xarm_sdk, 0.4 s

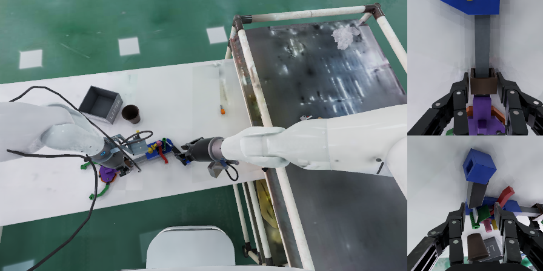R 324 49 55, 18 51 -84, -76 61 21, 39. L 279 255 18, 0 0 -100, -91 -41 0, 37. Camera 138 0 809, 32 -6 -95, -2 -100 5
right.set_servo_cartesian([323.7, 48.8, 54.7, 166.1, 29.9, -135.8])
right.set_gripper_position(340)
left.set_servo_cartesian([279.2, 254.6, 17.8, -179.9, 0.1, -66.1])
left.set_gripper_position(324)

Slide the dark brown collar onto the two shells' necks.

right.set_servo_cartesian([323.6, 48.7, 54.9, 166.1, 29.9, -135.8])
right.set_gripper_position(346)
left.set_servo_cartesian([279.3, 254.6, 17.9, -179.9, 0.1, -66.1])
left.set_gripper_position(0)
